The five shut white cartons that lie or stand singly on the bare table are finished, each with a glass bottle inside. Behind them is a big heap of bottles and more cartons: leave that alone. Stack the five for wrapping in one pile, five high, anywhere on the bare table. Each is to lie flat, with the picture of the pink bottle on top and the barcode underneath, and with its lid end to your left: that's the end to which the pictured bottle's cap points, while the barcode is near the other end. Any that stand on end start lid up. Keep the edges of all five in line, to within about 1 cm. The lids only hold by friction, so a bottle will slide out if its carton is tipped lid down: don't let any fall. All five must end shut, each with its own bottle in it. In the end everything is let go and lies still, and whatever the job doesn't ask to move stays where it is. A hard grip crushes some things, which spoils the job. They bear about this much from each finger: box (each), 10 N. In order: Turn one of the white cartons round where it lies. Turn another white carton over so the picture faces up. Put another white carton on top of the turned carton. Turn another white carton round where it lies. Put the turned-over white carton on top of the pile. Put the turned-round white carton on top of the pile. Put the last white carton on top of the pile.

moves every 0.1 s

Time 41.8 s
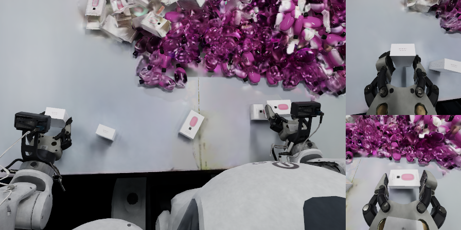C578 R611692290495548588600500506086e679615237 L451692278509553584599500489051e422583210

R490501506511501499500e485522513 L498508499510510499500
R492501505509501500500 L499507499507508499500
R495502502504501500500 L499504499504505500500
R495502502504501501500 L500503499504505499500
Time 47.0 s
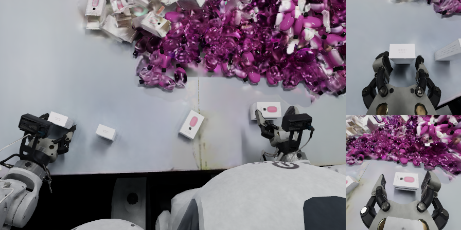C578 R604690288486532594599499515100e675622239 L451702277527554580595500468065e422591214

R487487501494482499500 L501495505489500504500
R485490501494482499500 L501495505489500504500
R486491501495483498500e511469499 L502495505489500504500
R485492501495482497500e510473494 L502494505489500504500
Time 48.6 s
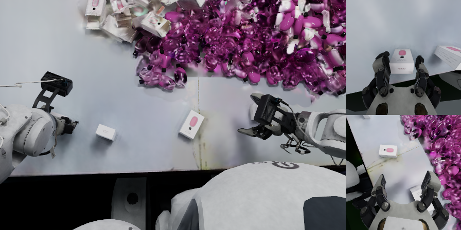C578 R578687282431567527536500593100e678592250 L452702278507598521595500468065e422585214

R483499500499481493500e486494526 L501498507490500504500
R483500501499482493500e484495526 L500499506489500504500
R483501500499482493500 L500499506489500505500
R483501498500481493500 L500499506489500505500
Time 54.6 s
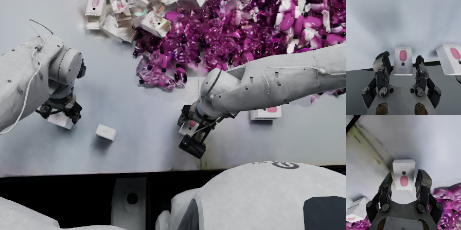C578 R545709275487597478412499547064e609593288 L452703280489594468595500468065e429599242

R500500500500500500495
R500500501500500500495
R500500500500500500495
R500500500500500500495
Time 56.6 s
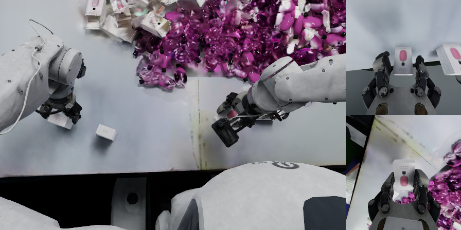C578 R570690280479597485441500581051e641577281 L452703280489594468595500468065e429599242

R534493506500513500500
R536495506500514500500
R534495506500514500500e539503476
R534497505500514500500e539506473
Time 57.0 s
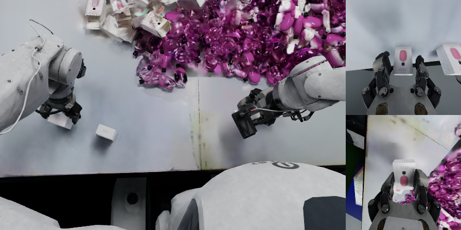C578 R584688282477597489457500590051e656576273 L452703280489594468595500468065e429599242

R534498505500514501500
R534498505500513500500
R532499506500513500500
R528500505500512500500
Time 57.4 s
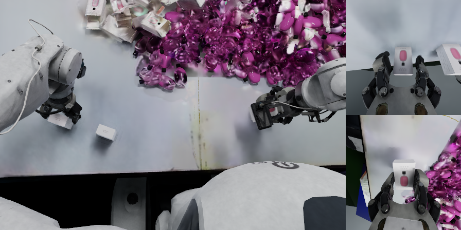C578 R597688285475597493474500596051e667577264 L452703280489594468595500468065e429599242

R525501504500510500500
R520500504501508500500e518508479
R514500503501506500500e514508483
R509500501500506501500
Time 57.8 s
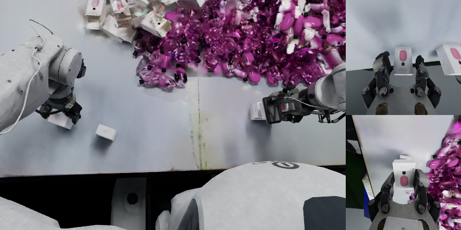C578 R604688286475597497483499599051e673579257 L452703280489594468595500468065e429599242

R509501500500506501500
R509501501500507500500
R507500501500506500500
R506500501500505501500
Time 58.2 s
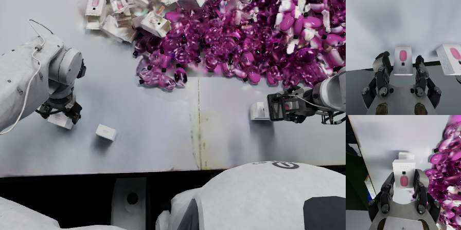C578 R608689286474597498492499600051e676580253 L452703280489594468595500468065e429599242

R507501501500506501500
R508501502500506500500
R505500501500503500500
R502499501
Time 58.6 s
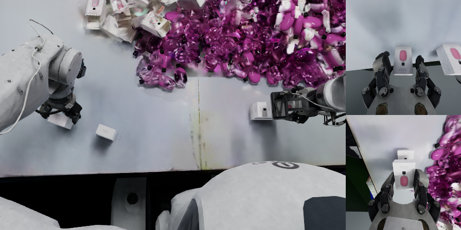C578 R610689286474597500497500600051e677581251 L452703280489594468595500468065e429599242

hold
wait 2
R494502502
R488505503
R489504501
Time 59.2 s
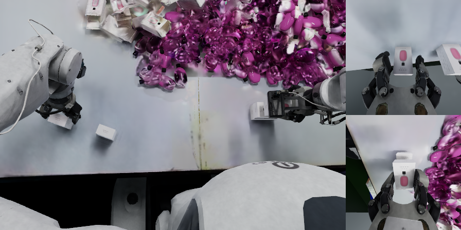C578 R607690287474597500497499600051e676581254 L452703280489594468595500468065e429599242

R493506500
R495507501
R496508501500501500500
R497506501
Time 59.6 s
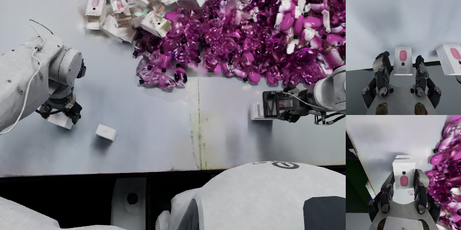C578 R606693287474597500498499600051e674582257 L452703280489594468595500468065e429599242

R498506500
R499507500
R499508500
R500505500
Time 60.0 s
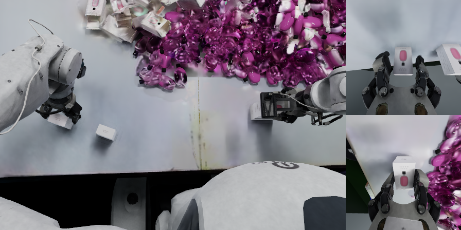C578 R605695287474597500498499600051e673582258 L452703280489594468595500468065e429599242

R500502500
hold
hold
hold
R500501501500500500515 L500500500500500500495
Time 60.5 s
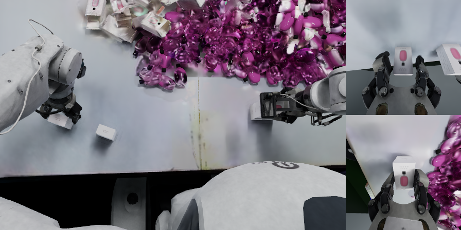C578 R605695287474597500498499600053e673583258 L452703280489594468595500468064e429599242

R500500501500500500515 L500500500500500500495
R500500500500500500511 L500500500500500500495
L500500500500500500495
L500500500500500500495
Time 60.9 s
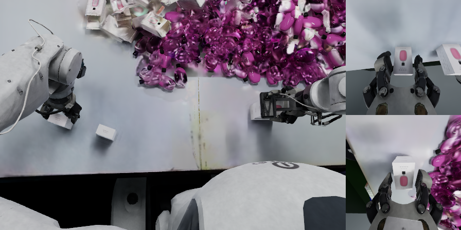C578 R605695288474597500498499600065e673583258 L452703280489594468595500468057e429599242

L500500500500500500495
L500500500500500500495
L500500500500500500495
L500500500500500500495
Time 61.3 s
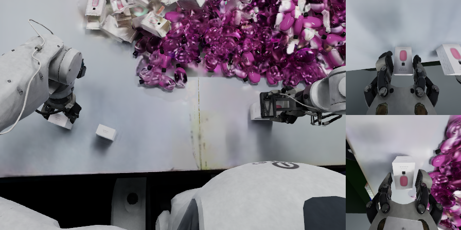C578 R605695288474597500498499600065e673583258 L452703280489594468595500468051e429599242

hold
hold
hold
L501486500503502499500
L502473500505504498500
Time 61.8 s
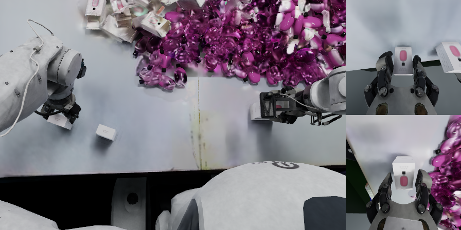C578 R605695287474597500498499600065e673583258 L452700279489595470594500466051e428597240

R500499500 L509466502508507497500
L516466503510508496500
L518468502510508495500
R500486500 L527468503511510494500
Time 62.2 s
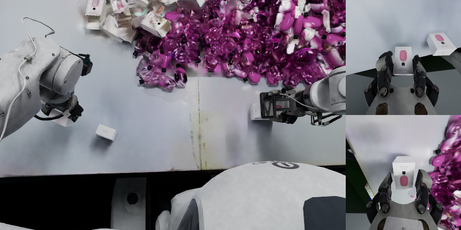C578 R605694287474597500498500600065e673582257 L458687280492598484590500456051e424591232

R500473500 L538468503512512493500
R504467503501501501500 L541473502512511493500
R510467505501503501500 L536480502510509494500
R512470505500504502500 L533484501508508494500
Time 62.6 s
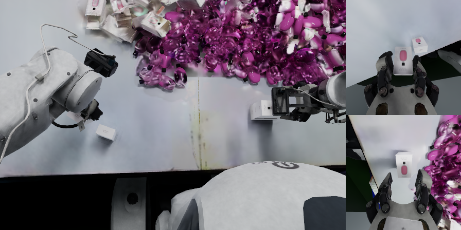C578 R608683288473596500500500600065e678580249 L473677281500600499583500444051e423588227

R519475506501503502500e517509465 L534486502508508494500
R526481507501504502500e517516461 L535487502509508494500
R527484509501504502500 L535488501508508494500
R530487510501504502500 L535490501508508493500
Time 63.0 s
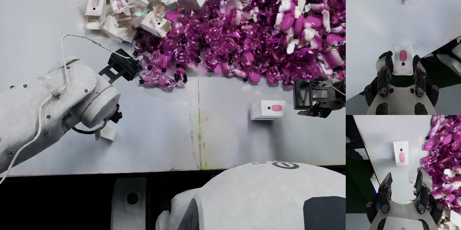C578 R618675290471596501504500600065e684584235 L487673282509599511576500435051e423588228

R532490509501505502500 L536491502508509492500
R532493509501505502500 L535492500507509493500
R532496509501504502500 L536494499506508493500
R534498509501504502500 L538494500507508492500
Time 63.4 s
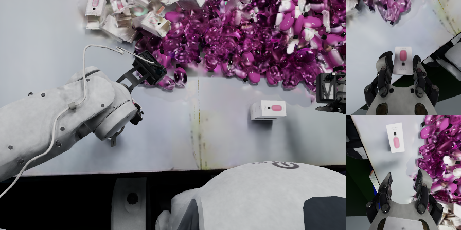C578 R629673292469595503508500600065e686590226 L499670283519596519570500428051e424589230

R533498509501505502500 L536495500507508493500
R527499508501505501500 L536496498506508493500
R522501507501504501500 L537497498505509492500
R520502505500503501500 L536498498505509492500e505515510
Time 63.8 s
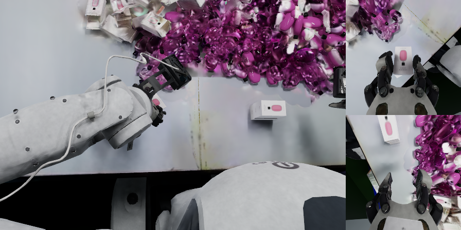C578 R641673295467594505514500599065e687595220 L516668284533591526560501420051e426592235

R512501503 L536498498505508492500e506517510
R504500502 L538499498504508490500
L537499499504508491500
L535500500504508492500
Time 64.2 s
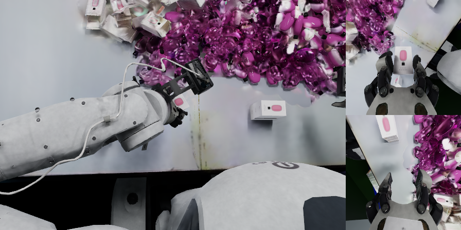C578 R642674295467594505515500599065e687596220 L531667285547584528550500414051e428598240

L537501498504509491500
L535501498504508491500
L535503498504508491500
L536503499503508491500
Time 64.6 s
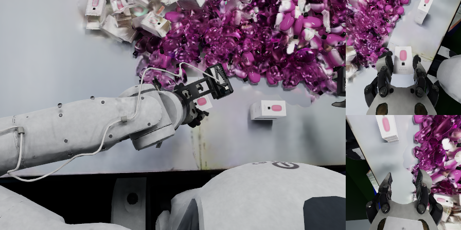C578 R642674296467594505515500599065e687596220 L544666285559576528541501409051e432603246

L535504499502508491500e514523510
L535504499503508491500e515525508
L536505499503507490500
L535505499502507490500
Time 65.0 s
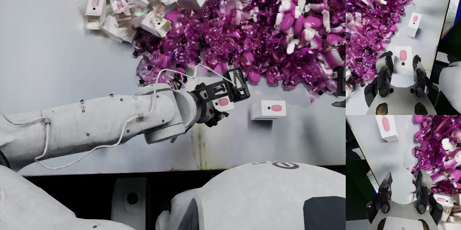C578 R642674296467594505515500599066e687596220 L558667286572566524531501405051e438612250

L534507499501508491500
L535508500502508491500
L534508500502508491500
L532510499501507491500
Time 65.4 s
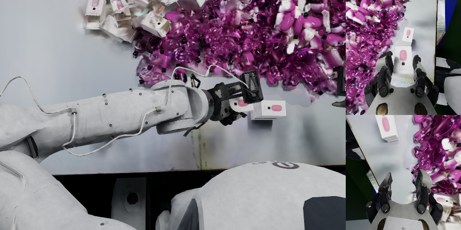C578 R643673296467594505515500599066e687596220 L574670286583553516519501402051e447619255

L528510500500506492500e520521502
L523510499500506494500e517519500
L518507500500504494500
L513504501500503496500
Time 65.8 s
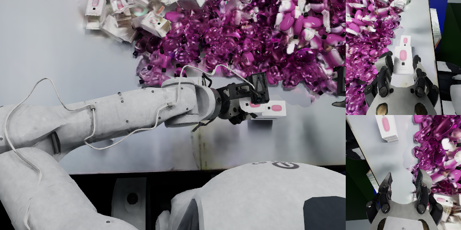C578 R643673296467594505515500599066e687596220 L583673286589545510511500401051e453626257

L510505500500503496500
L509505499501504495500
L507506499500504496500
L506505499499503497500
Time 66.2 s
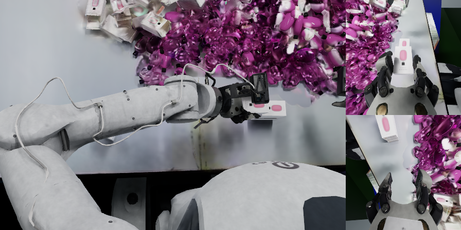C578 R643673296467594505515500599066e687596220 L586675286592539506506500400051e456628257

L505504500500502497500
L505504499500502497500
L505504498500503497500
L505504498500503497500
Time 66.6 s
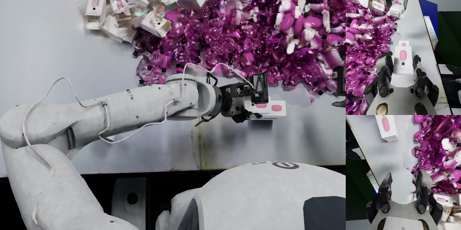C578 R643673296467594505515500599066e687596220 L588675286593536503504500400051e458629258

L503503499
hold
hold
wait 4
L511501500
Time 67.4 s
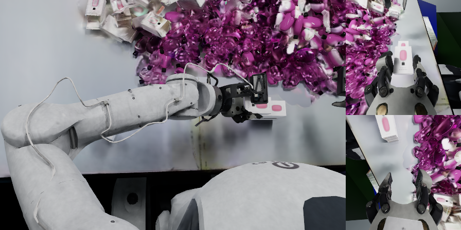C578 R643673296467594505515500599066e687596220 L589676286594534502502500400051e460630258

L521502501
L527502501
L527504502
L525505501
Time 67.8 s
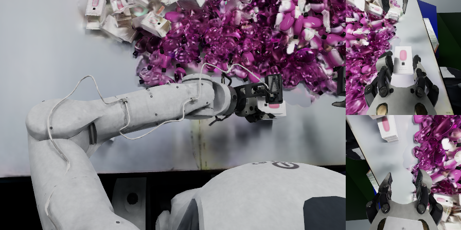C578 R643673296467594505515500599066e687596220 L599677287594534502502500400051e468632261

L520505501
L516505501
L509503501e509506498
L506504501500500500500e507506497
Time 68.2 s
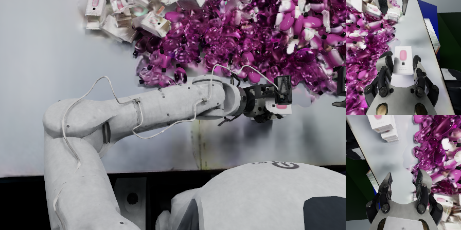C578 R643673296467594505515500599066e687596220 L605679287594534502502500400051e474635261

L505505502
L506505502
L505504501
L503505500
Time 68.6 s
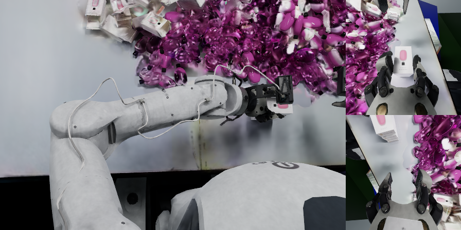C578 R643673296467594505515500599066e687596220 L607681287594534502502500400051e476636261

L501506500
L499507500
L499507500
L500504500
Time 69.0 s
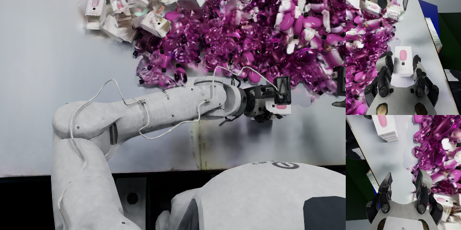C578 R643673296467594505515500599066e687596220 L607683287594534502502500400051e477636261

hold
hold
hold
L499501500500501500540
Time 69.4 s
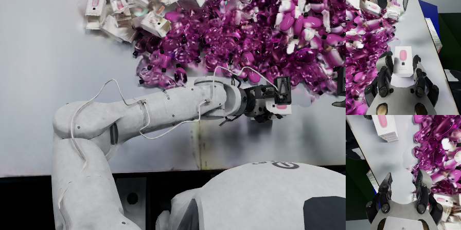C578 R643673296467594505515500599066e687596220 L607683287594534502502500400051e477636261

L499501500500501500540
L500500501500500500529
L500498501500500500510
L500485501
